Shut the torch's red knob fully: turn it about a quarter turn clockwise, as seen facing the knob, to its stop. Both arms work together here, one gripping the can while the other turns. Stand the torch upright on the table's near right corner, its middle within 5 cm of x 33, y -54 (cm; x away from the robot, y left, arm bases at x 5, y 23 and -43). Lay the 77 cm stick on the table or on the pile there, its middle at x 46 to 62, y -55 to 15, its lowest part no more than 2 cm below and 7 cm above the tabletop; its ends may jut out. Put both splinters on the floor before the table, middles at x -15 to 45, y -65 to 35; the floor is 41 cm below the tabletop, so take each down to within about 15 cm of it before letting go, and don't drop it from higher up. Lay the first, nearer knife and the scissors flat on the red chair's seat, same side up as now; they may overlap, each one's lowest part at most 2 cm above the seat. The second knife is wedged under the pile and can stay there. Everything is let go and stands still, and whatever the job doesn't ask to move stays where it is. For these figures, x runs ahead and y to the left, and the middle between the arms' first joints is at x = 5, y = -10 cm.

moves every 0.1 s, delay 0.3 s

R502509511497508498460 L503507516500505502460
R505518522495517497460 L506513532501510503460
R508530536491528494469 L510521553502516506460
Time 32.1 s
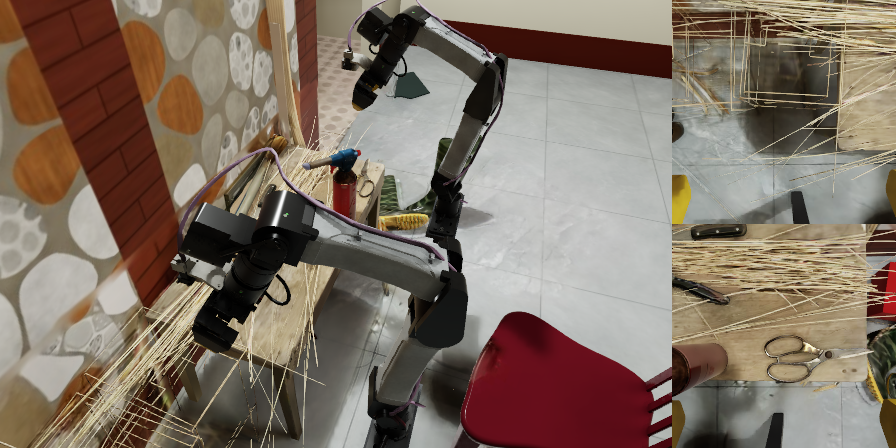C543 R518661544458589514535502594094 L454660365457589515532499595094

R508536545489535493489 L511520563503518509469
R506539546488540493494 L510520568504519512478
R506540544489541494500 L506519569505518513493
R505541533489542494500 L504519570505517514500
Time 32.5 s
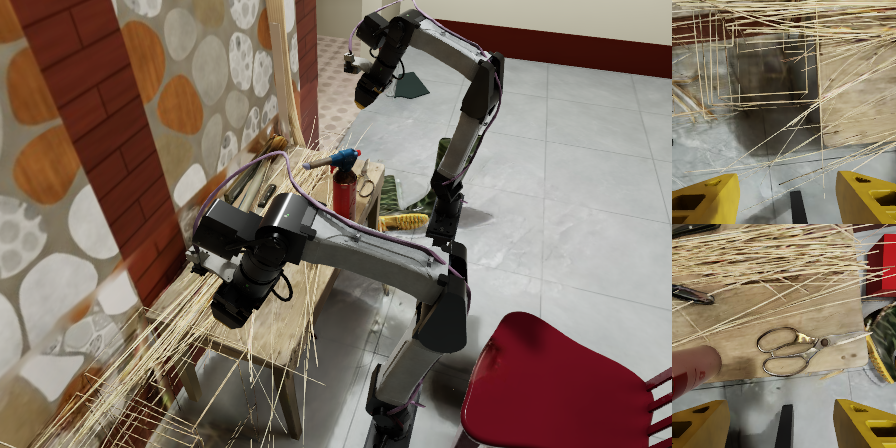C543 R521669551467593515555507583045 L459669379460589522549500587031

R504542527490543494500 L502518571506517514500
R502545516489544493500 L502517573507517514500
R501547509489545492500 L501519574507518513500
R501549504489546492500 L501522575506518512500
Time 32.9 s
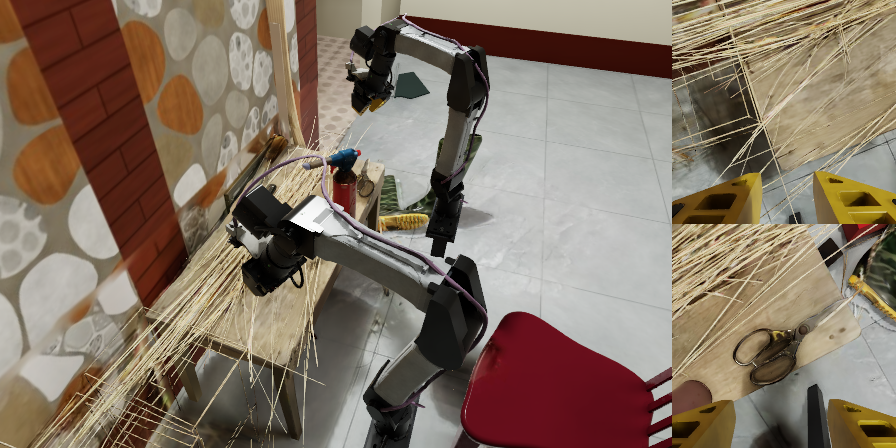C543 R524683562481597512584510554044 L465679402461585535570502571025

R501549501490546492500 L501523576506519512500
R501556499491543492500 L502522577506520513500
R500563498492539493500 L504521578507521513500
R499562499495527495500 L505521579507522513500
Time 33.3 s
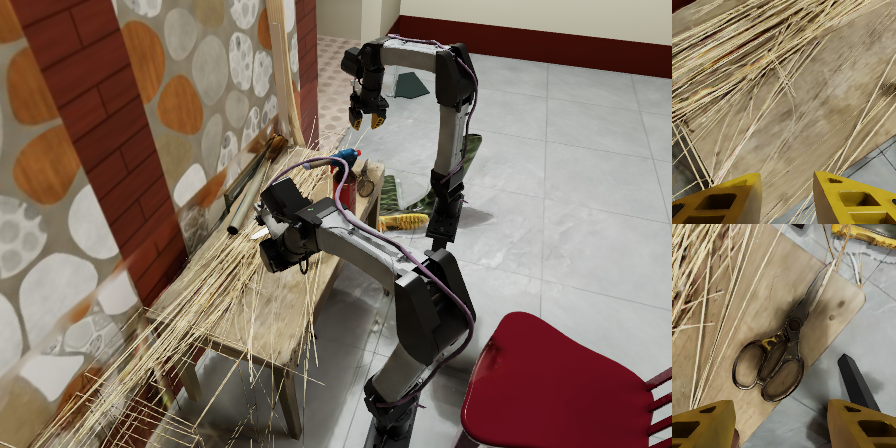C543 R525699562494600504599505512044 L469689425464581546584506554025

R497556501499516498500 L506520578507523513500
R494533503502508501500 L507518580507524513500
R493514504503504502500 L507513583508525513500
R493503504502502502500 L507517577510523512500
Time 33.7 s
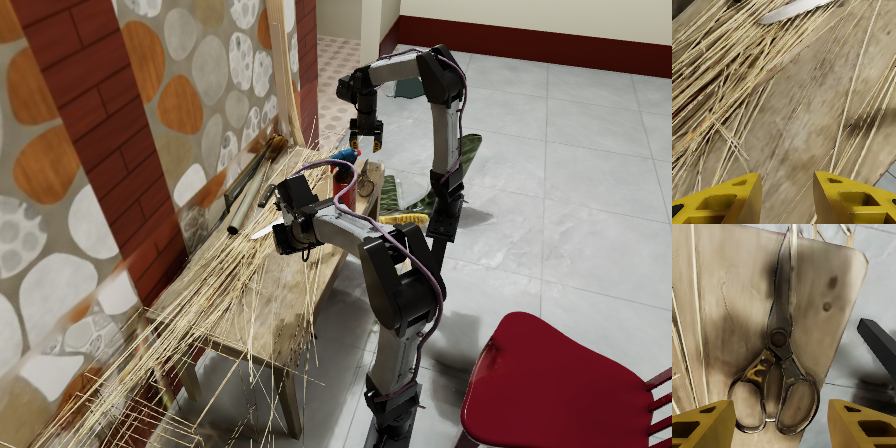C543 R526719560502600496598497482044 L473701447469578555593512534025

R497501501 L507527568510521510500
L505534544508514507500
R500501498 L501535527506509505500
R501501497 L500515517507505504500
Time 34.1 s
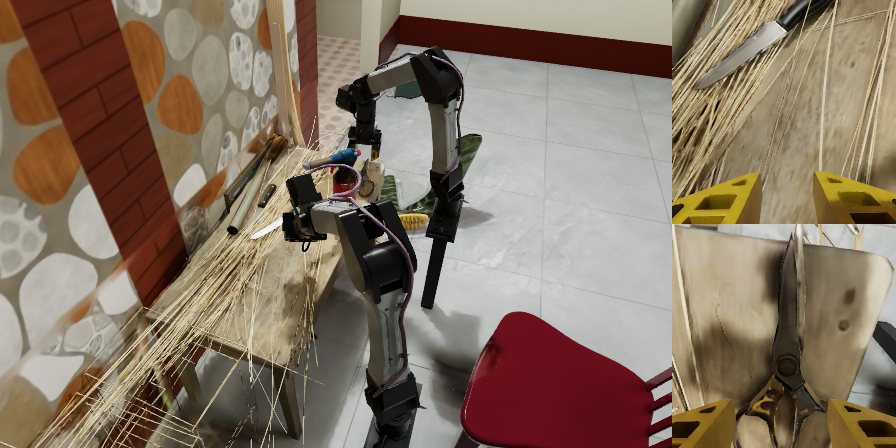C543 R524722562499600499598500478044 L476713468476574563597520513025

R501501497 L500503511506503504500
R501501497 L501497508505503503500
R501501497 L502498506503503502500
R501501497 L503501504502502501500
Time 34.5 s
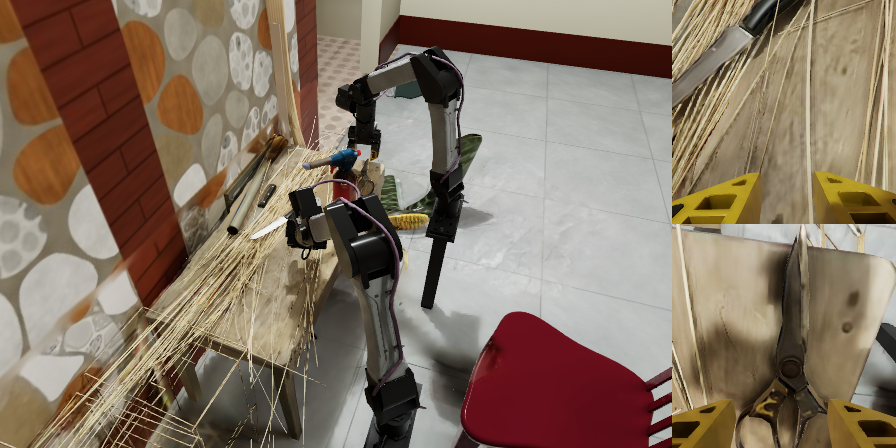C543 R524722562499600499598501478044 L476723473478571566597522509025

R501501497 L504502503
R501500498 L504502502
R501500498 L504503502
L504503501
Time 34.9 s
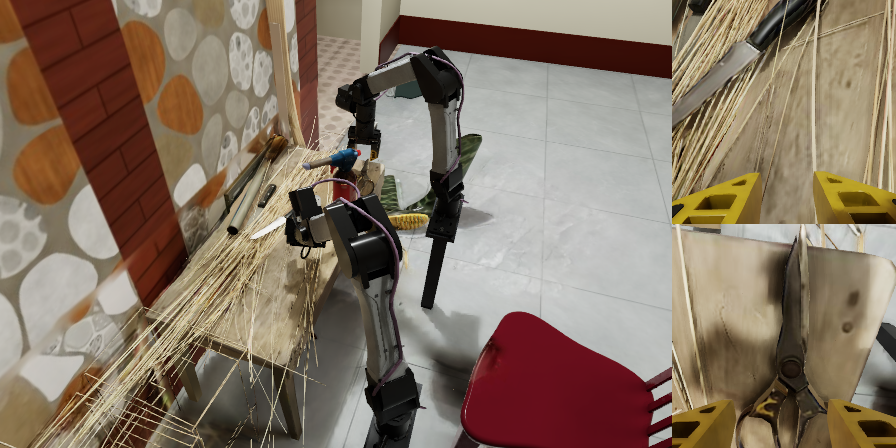C543 R524723562499600499598500478044 L475721474477569568597524509025

L504503501
L504503501
L504503502
L504503502
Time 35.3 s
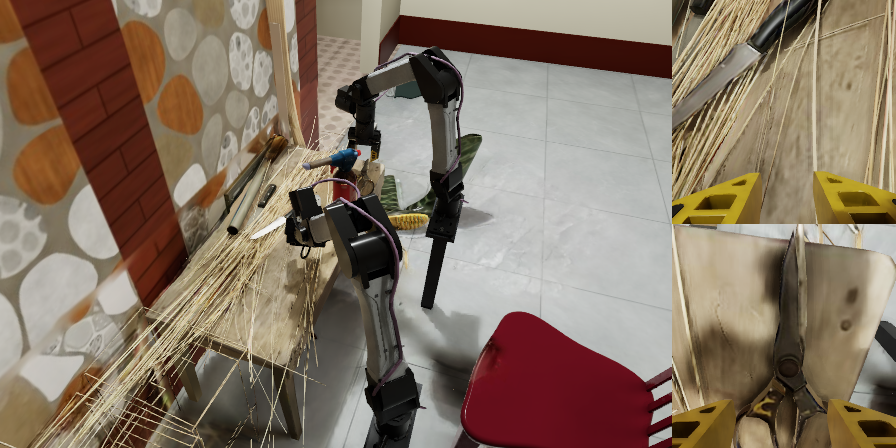C543 R524723561500600498598499478044 L475721474477569569597524509025

L504502502
L503503501
L503503501
L503503501
L503503501
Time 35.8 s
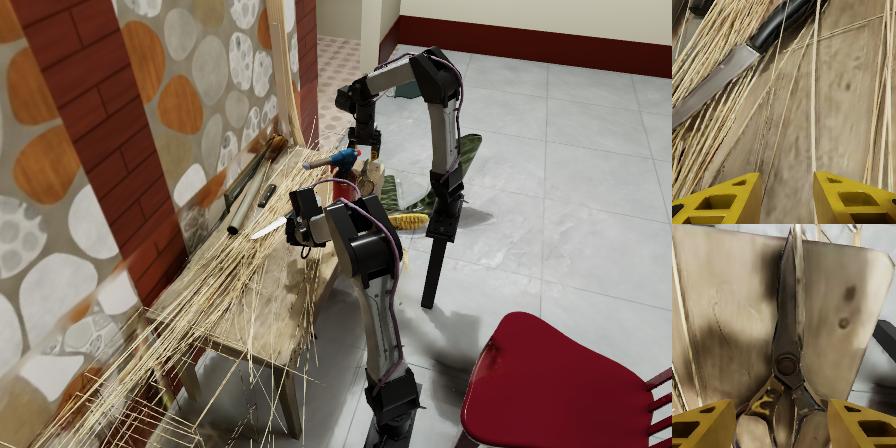C543 R524723561501600497598499478044 L476721475477569569597524509025

L503503501
R501512499 L504513501500503500500
R501525497 L505523502500504499500
R502535496 L505530502499504499500
R503540494 L505531502499504500500
R500530498 L504522502500503500500
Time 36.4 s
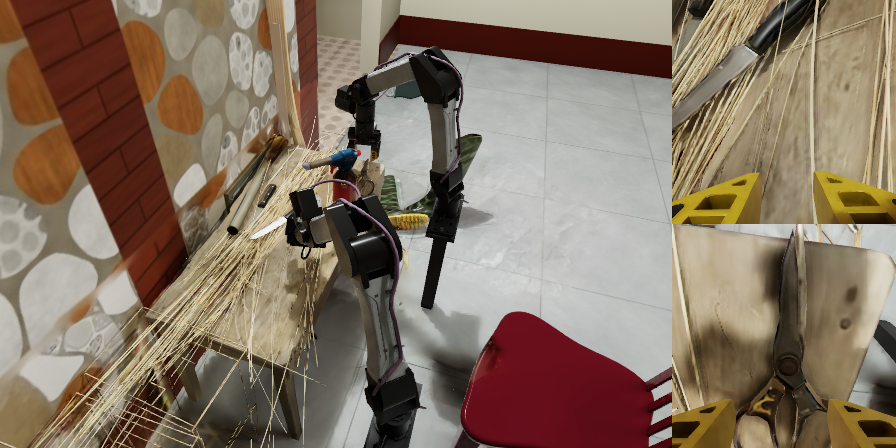C543 R524724561500600498598499478044 L476723475478568569597524507025

R498519502503500502500 L503514502
R496511504503500502500 L502509502
R499510502 L501510501501501500500
R501509500501500500460 L501508501
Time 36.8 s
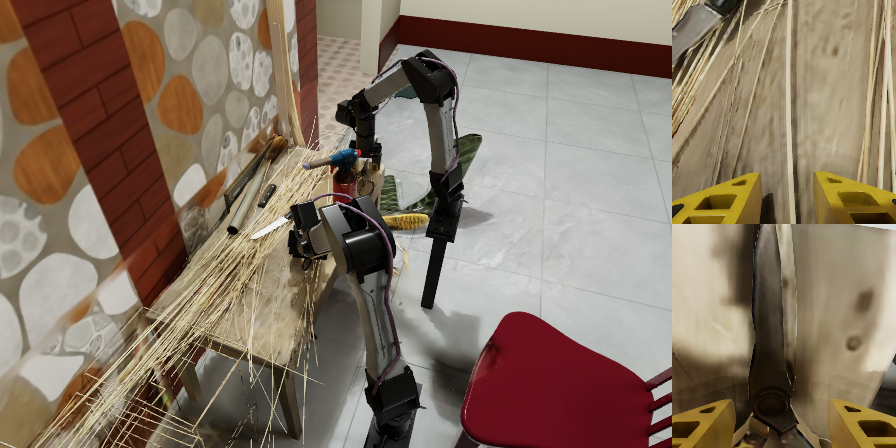C543 R525734559502600496598497478044 L477733474480571568597523504025

R503508499501500500460 L501507501
R503506499501500500478 L502507499499501499476
R503506499501500500478 L502507498498501499476
R504505499500500500478 L502506499498501499492
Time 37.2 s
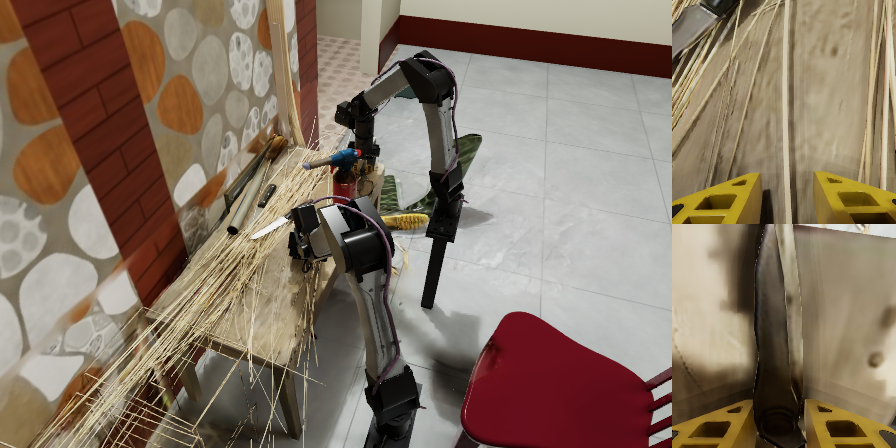C543 R524735560501600498598499479023 L477734475480569570597523505024

R504505498 L502506498
R504497499 L500494502501501500500
R504490499 L498482506503501502500
R506470507 L496467507504501502500
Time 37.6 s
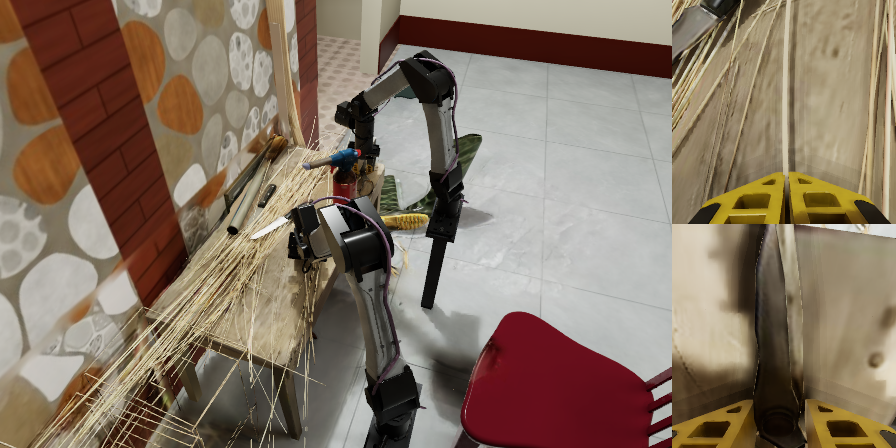C543 R524735560501600498598499479023 L477734475480569570597523505001

R508450515 L493452508506501503500
R511427516503498502490 L487430506506501503500
R517413514505495503490 L482411503506501503500
R528412494507490504490 L466412505504505504500
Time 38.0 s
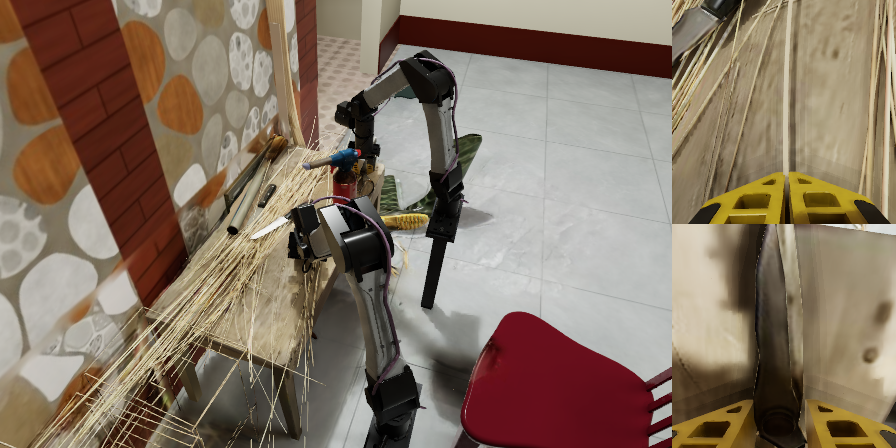C543 R525732561502600496598497479023 L477732475480569570597523504001

R537417478508485503490 L451425504501508505500
R542423466509482504490 L439463506496513507500
R542426464510481504490 L438499507491517507500
R541429465511481504490 L444531510487520506500
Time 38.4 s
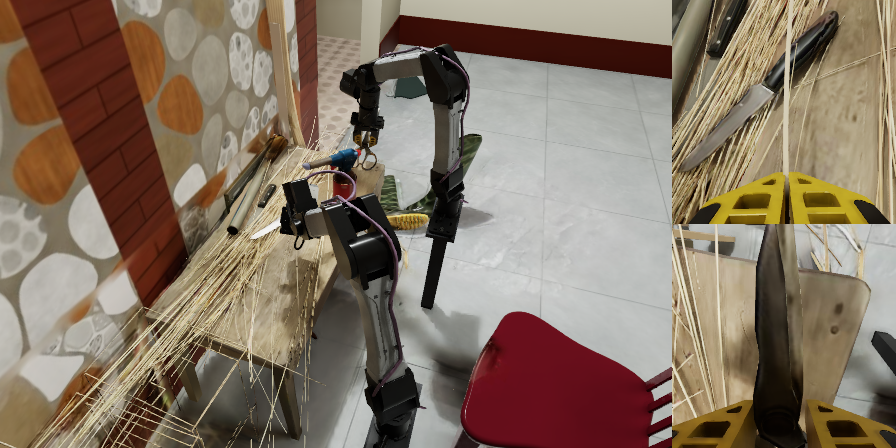C543 R528706564494600505599506484023 L468707480479561576596528503001

R538431467511481505490 L450543509485521505500
R532439473511483505490 L459537507488520505500
R528448476509485504490 L464526508492519506500
R519469484505489501490 L480528502495514503500
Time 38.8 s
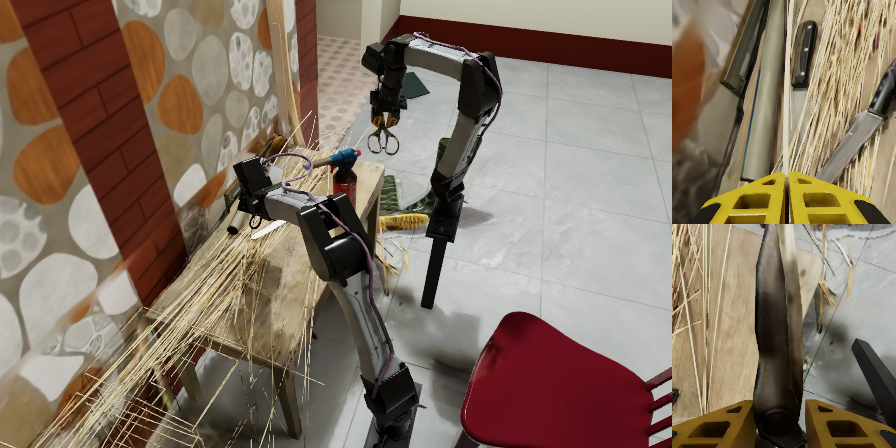C543 R539684553486598515599513503023 L444707486483564575592537489001

R511485491503493500490 L494537498496510500500
R506494496501496500490 L505532494496506498500
R503495499502498502490 L505520496498504498500
R502495500502498502490 L502508498
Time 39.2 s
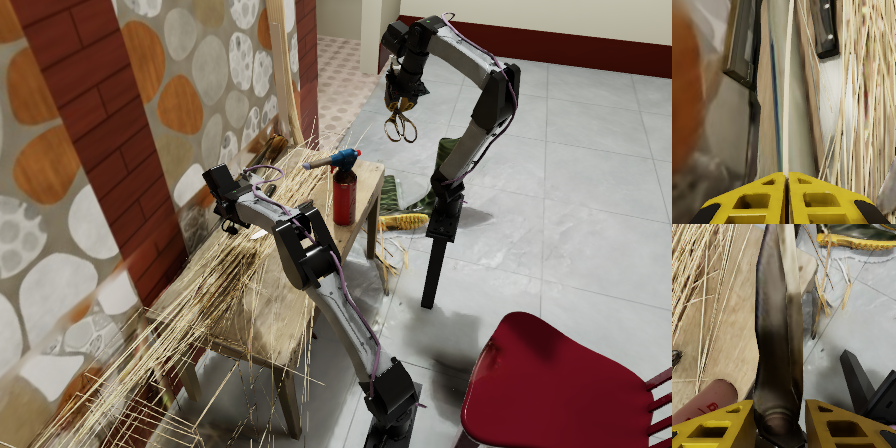C543 R545672547482596520598515515023 L434716490489566574587543475001

R501494501502499503490
R501494501502499503490 L500502499
R501494501502499503490 L500502499
R500494501502499503490 L500502499
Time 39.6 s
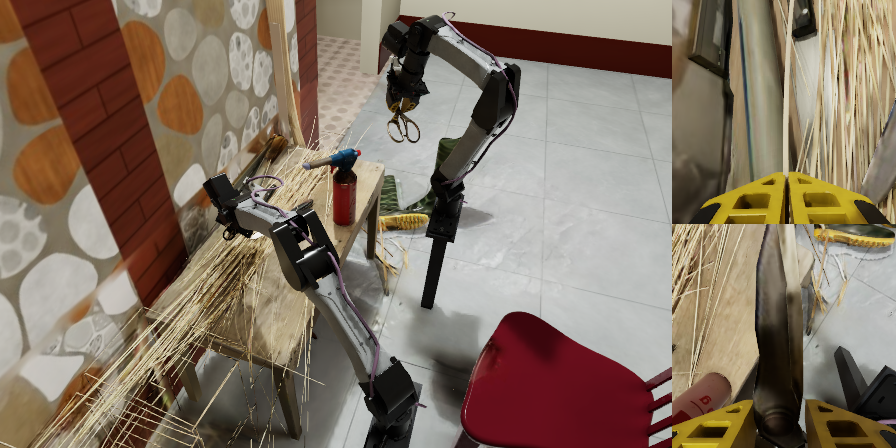C543 R545672547483597519598514517023 L435720489491568573587542472001

R500494501502499503490 L500503498
R500494501502500503490 L500502498
R500494501503500503490 L499503498
R500494501503500503490 L499502498
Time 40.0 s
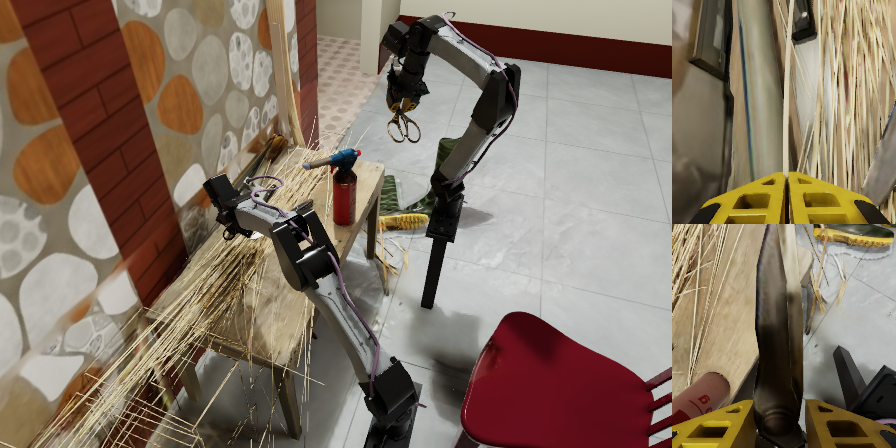C543 R545672547483597519598514517023 L435720489492567573586542471001

R500494501502500503490 L499502498
R500494502503500503490 L499502498
R490494491503491503490 L499509498
R480494480503482503490 L499517498
R470494464503470503490 L499524498
R467494454503464503490 L499527498
R469494446503460503490 L498521499
R473494443503459503490 L498513499
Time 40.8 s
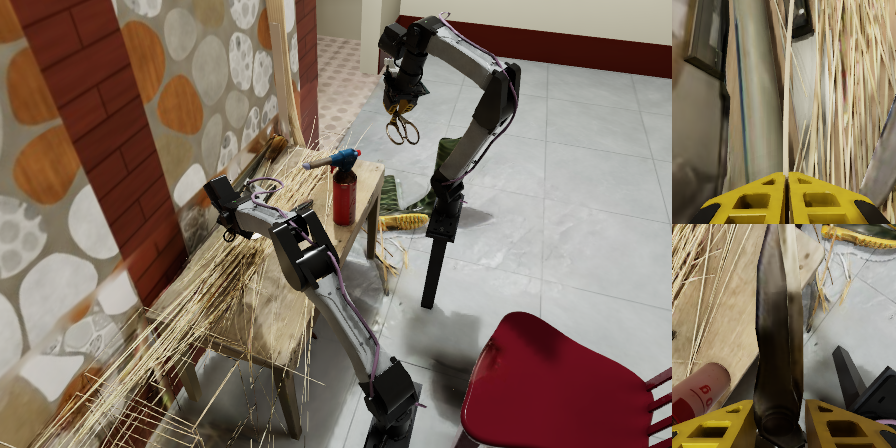C543 R540672542481597516594513531023 L435723489492568573586541471001

R481494441503459503490 L498507498499500499526
R486494440502460504490 L498506497499499499526
R494494439502460504490 L498506497499499499517
R499494439502460504490 L498506497
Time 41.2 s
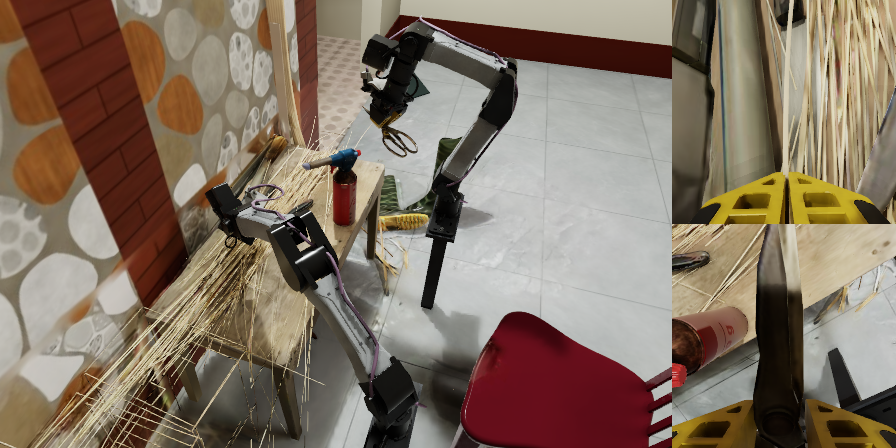C543 R530672523476597507570512570023 L435727489492567574586542471008

R509496439501459504490 L497493499501500500500
R518498440501459504490 L495481501503500502500
R529503441502459504490 L502468503503499503500
R536508441502459504490 L510454504504499503500
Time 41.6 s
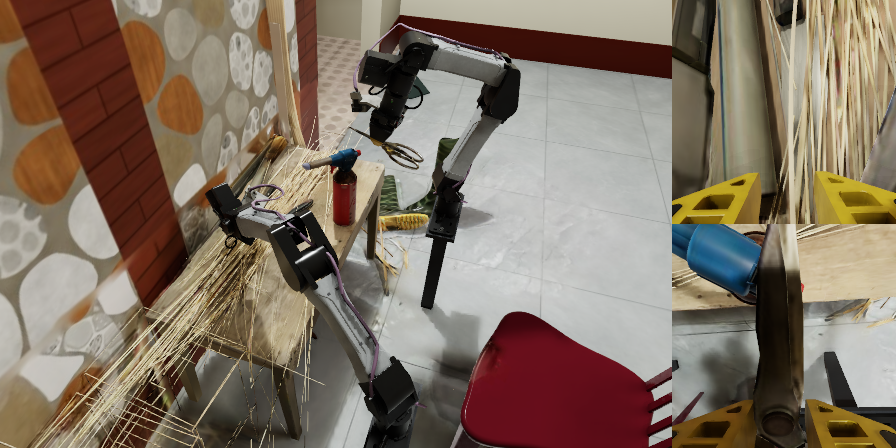C543 R528672502475597498532511594023 L435727489492567574586542471026

R541514444502461503490 L531451509501496496490
R543517446502463504490 L549448514499493488490
R545521448502467504490 L565455522495490479495
R546524449501470504490 L573469522491487472500
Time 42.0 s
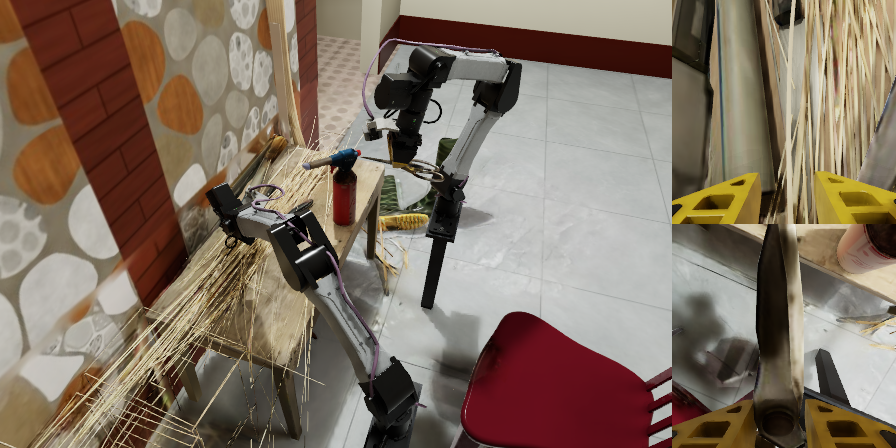C543 R539675482480597489482508598023 L437725489492567573587541472021

R546526451501474504490 L565487517489485469500
R546529450501476503490 L557505510487483469500
R546531448501476503490 L534530500488486476500
R547532447500476502490 L516548494489489483500
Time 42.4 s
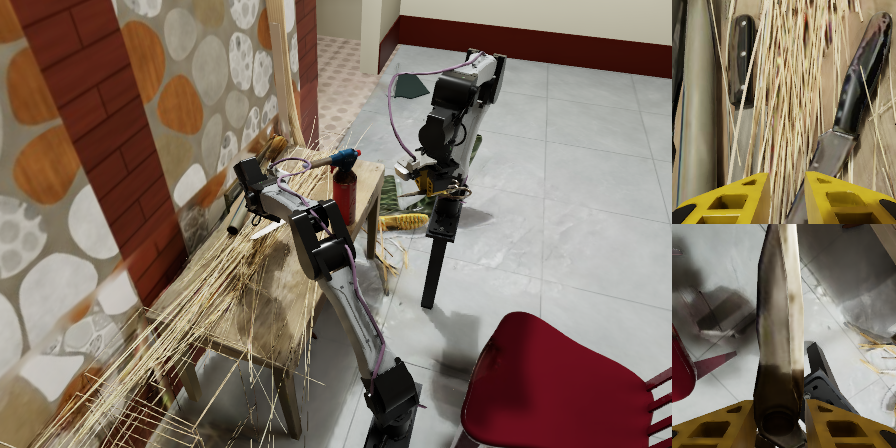C543 R557684465486598488442502582023 L460713499503570571594523474016

R548531446499475501490 L502545491492492490500
R550531446499474500490 L497534493495494494500
R552531445499473500490 L495517498499496497500
R554529443498471499490 L494506500501497499500
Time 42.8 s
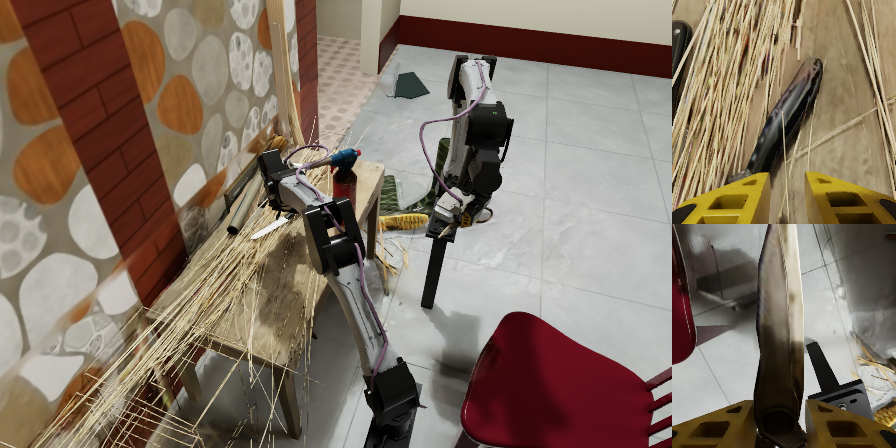C543 R573696450489599492420496559023 L471722499510576564598503481016

R556525439497470497490 L494504500500497499500
R558524439498469496490 L495505498499497499500
R559525441499468495490 L495504498499497499500
R561526444501467495490 L495504498499497499500
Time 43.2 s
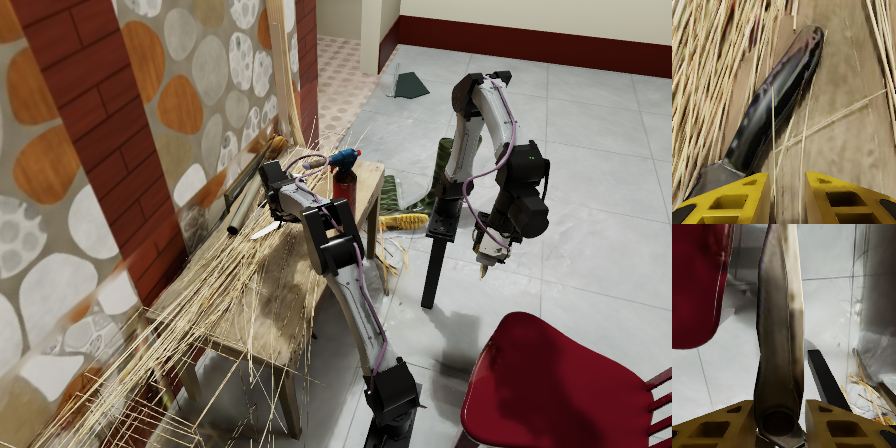C543 R589709434490599497406492533023 L471726499510576564598502482016

R560527447502466495490 L495504498499497498500
R560527449503465495490 L495505497499497498500
R558530453504466496490 L496505497498497498500
R555534458506466497490 L495505497498497498500
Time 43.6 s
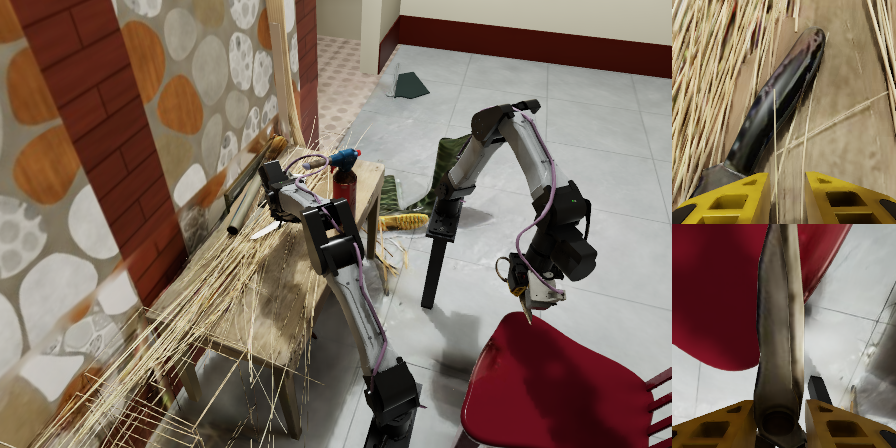C543 R608720415494600498400494501023 L471726499510576564598502483016

R540548473506473497490 L496505497498497498500
R525560487506480498490 L496505496498497498500
R509559501506488499490 L496505497498498498500
R504552499502493498490 L496505497498498499500
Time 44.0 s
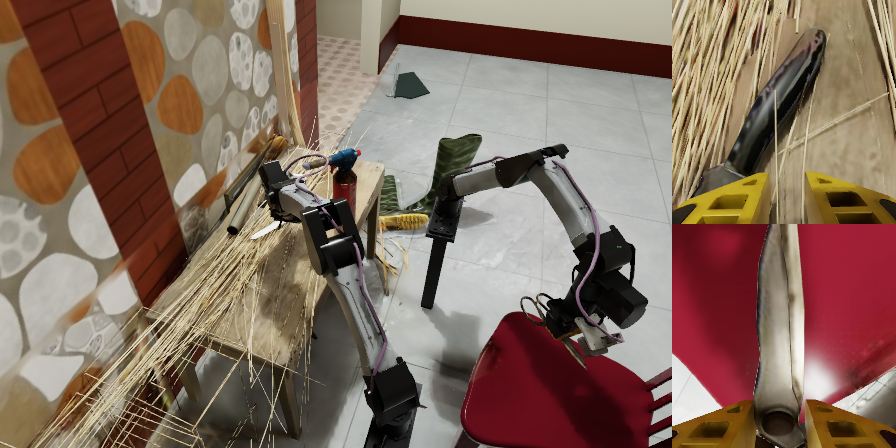C543 R626734396497600497405497470023 L471726499510576564599502483016

R505529495499496497490 L496505497498498499500
R505512495498497496490 L495504497498498499500
R505501494498498496490 L496504497498498499500
R504499497499498497490 L496504497498498499500
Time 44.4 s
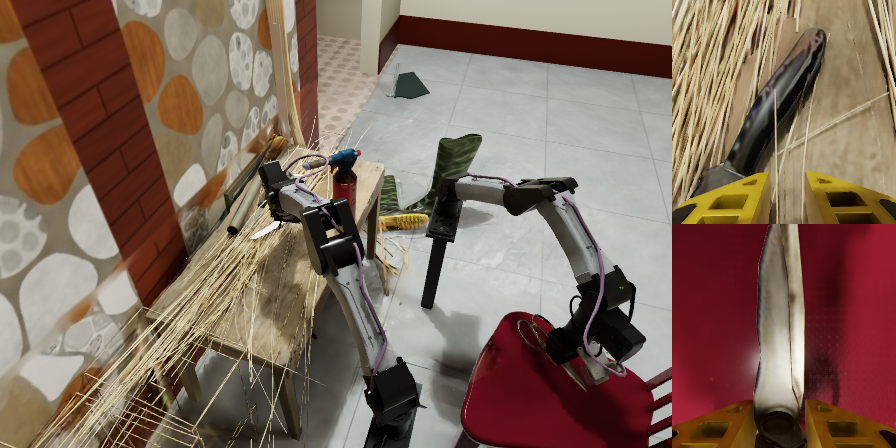C543 R626753398495600504408497462023 L471726499510576564599502483016

R503499499500498497490 L496504497498498499500
R502499500500498497490 L496504497498498499500
R502499500500498497490 L496504497498498499500
R502499501 L496504497498498499500
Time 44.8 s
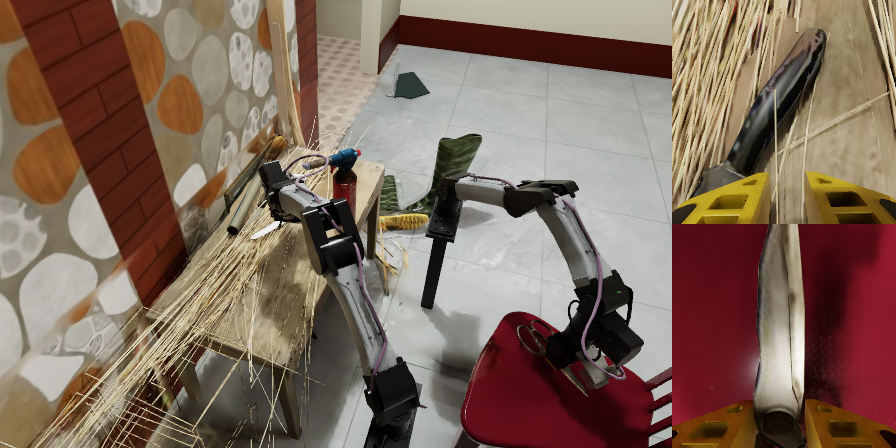C543 R627753396496600502408497462023 L471726499510576564599502483016

R502497501 L496502497
R502497500 L496499498
R502496501 L497497500
R502496501 L498496501
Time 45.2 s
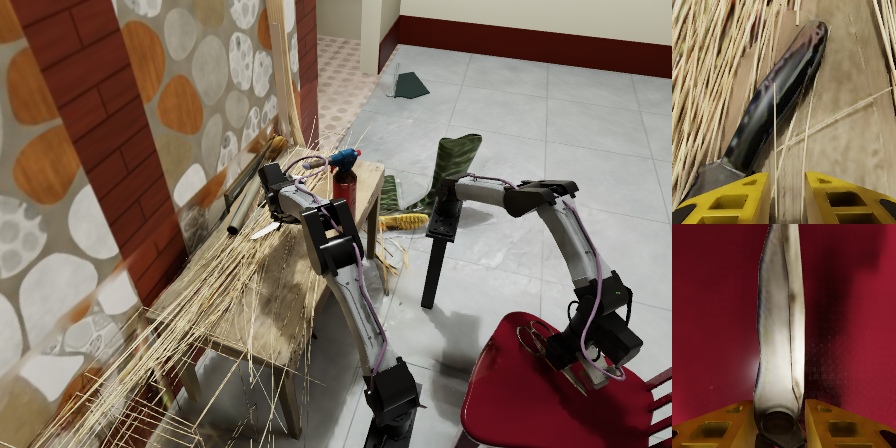C543 R627754396496600502408497461023 L471727498510577563599501484016

R502496501 L499497501
R502496500 L499498501
R502496500 L499498501
R502496500 L499498501
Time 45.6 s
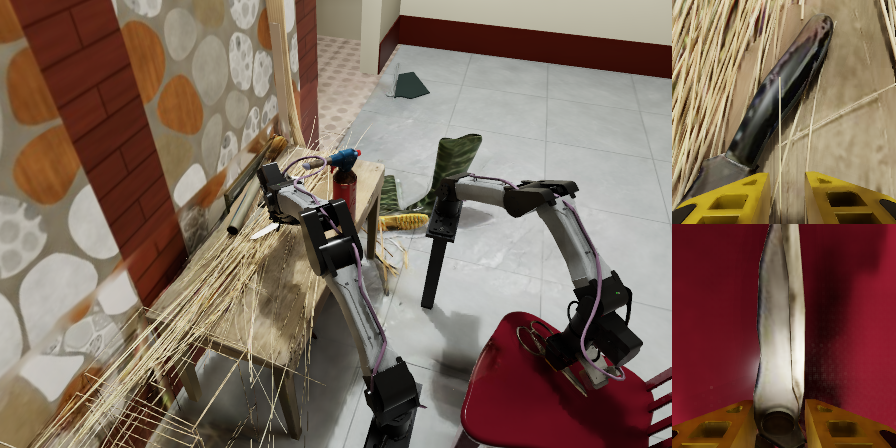C543 R627754396496600502408497461023 L470727498510577563599501484016

R501496500 L499498501
R501496500 L499498501
R501495500 L499498500
R501495499
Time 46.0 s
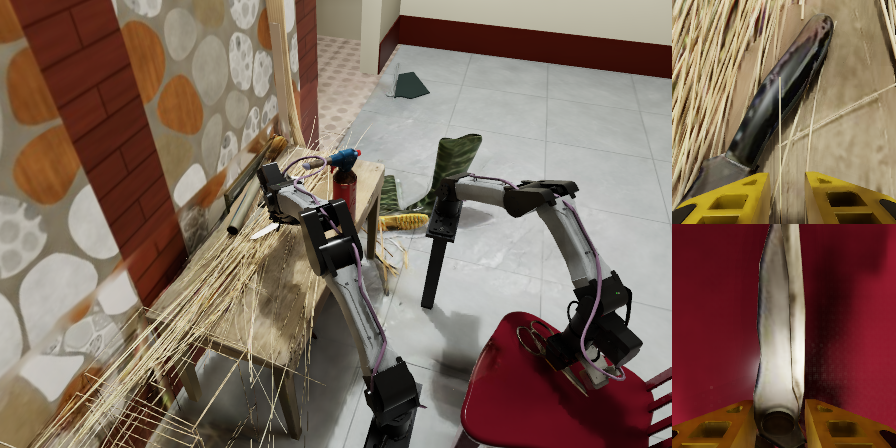C543 R628754396497600502408498461023 L470727498510577563599500484016

R501495499
R501495499
R502501498 L499502498
R502508498 L497505496501502500500
R502510498 L498509496
R501512499 L499513496500502499500
R500514502 L502515498
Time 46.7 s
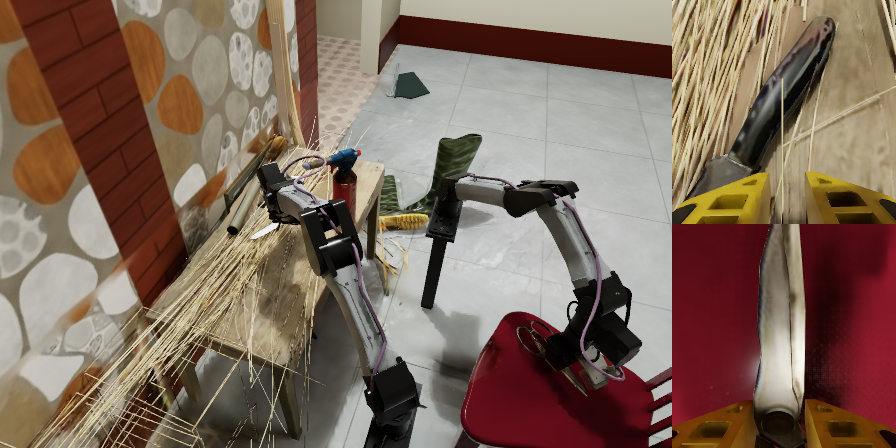C543 R628754396497600502408498461023 L469727498509577563599501485016

R500514503 L504516500
R500511503 L505518500
R500508502 L506520499500503499500
R500506502502499499518 L506520499
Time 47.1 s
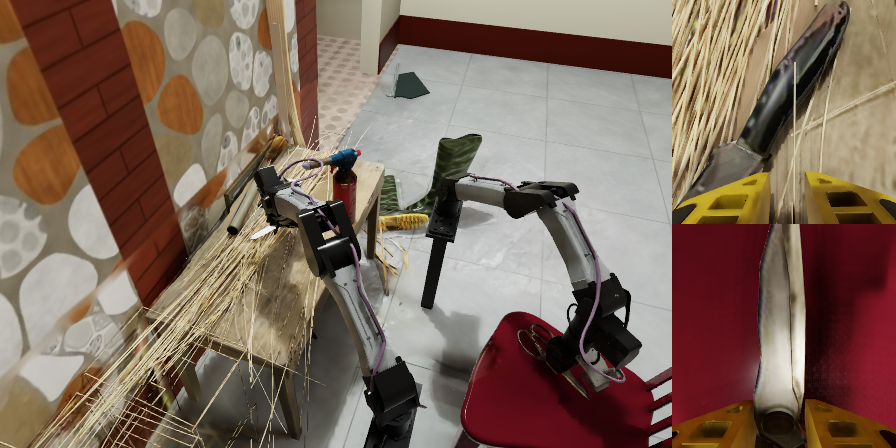C543 R628756396498600501408498461023 L468730497509578563599500486016

R500506502502499499518 L505519500
R499505502502500500516 L505514500
R499504502 L505510501
R499496502 L505509500500503500484
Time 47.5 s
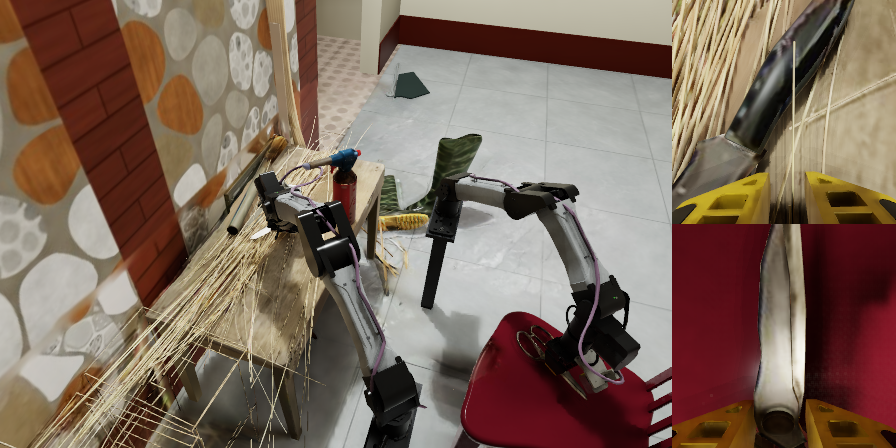C543 R628757396498600501408499460039 L468734496509578562599500486016

R499488502 L505509499500502500484
R497473505 L507509499499503499495
R496459508 L507509499499503499500
R494438512 L507509498499503499500
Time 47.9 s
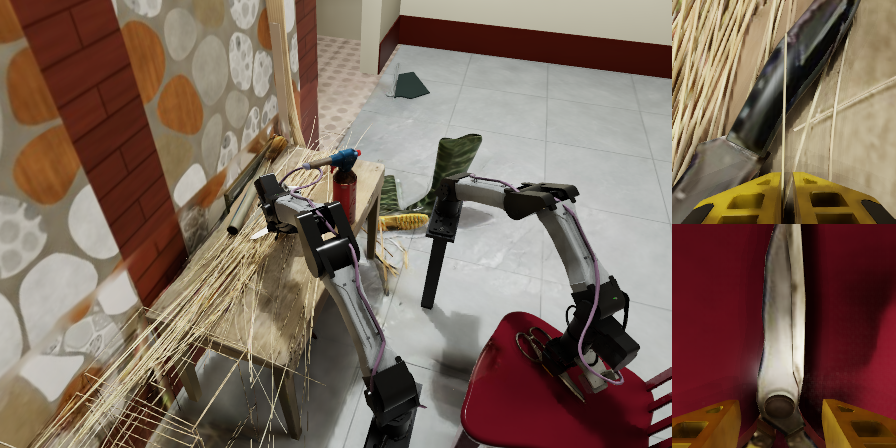C543 R628758396498600502408499460039 L468734497509577563599501486004

R492419516497500498500 L507509499499503499500
R492420515497500498500 L505495502502503500497
R492431514 L504480505504503501497
R494459511 L499467499506503502497
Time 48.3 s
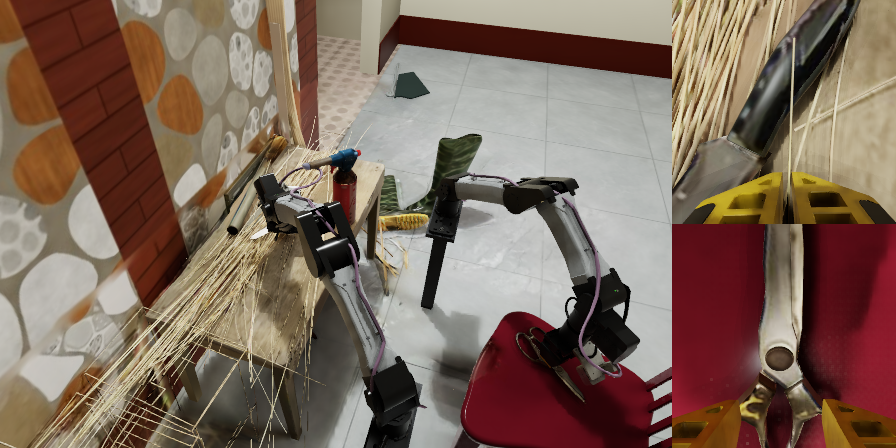C543 R626747400497600504408499460039 L468734497509577563599501486004

R494481511 L495453492508503503497
R496491508 L491441469507503503497
R497492505 L486429446506502503497
R498491503 L498422426501501501500
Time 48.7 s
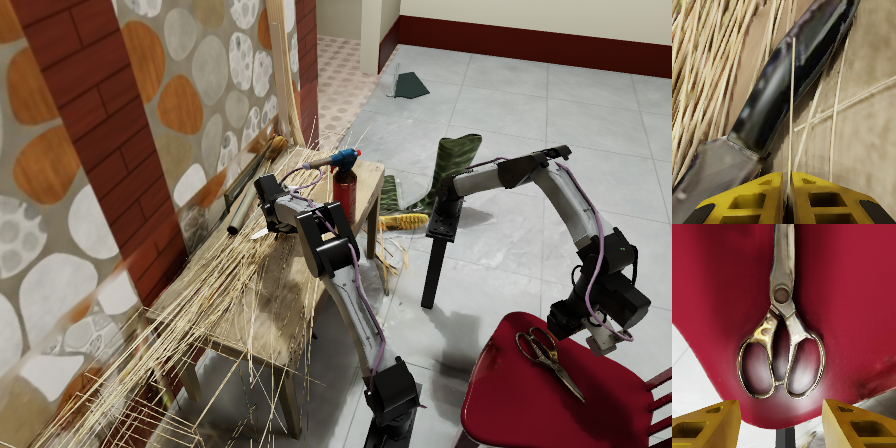C543 R625732403498600501408499460039 L468734497509577563599501485004

R498491502 L513426430501503503500
R500500500 L500500500500500500500
L500500500500500500500
L497513505
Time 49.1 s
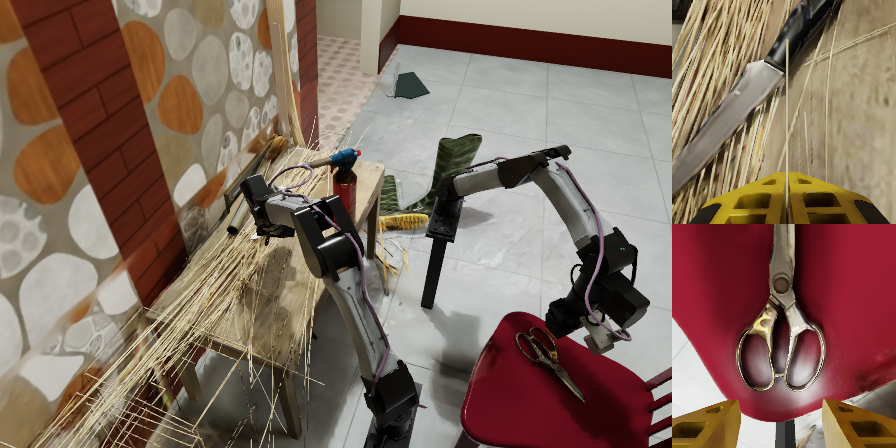C543 R625732403498600503408499460039 L462717477505577564599502490000

L506506485497500498500
L502486495
L500481499503500502500
R500498500 L501481499503500502500
